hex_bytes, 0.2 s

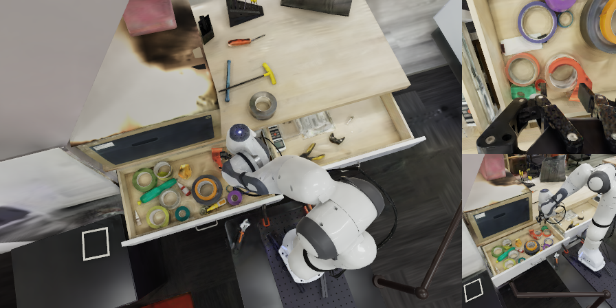R 24 1215 343, -1 100 2, -99 -1 -12, 48. Camera 1269, 0 96 29, 100 0 0

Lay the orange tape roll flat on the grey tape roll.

97E9F18D08008247FE781
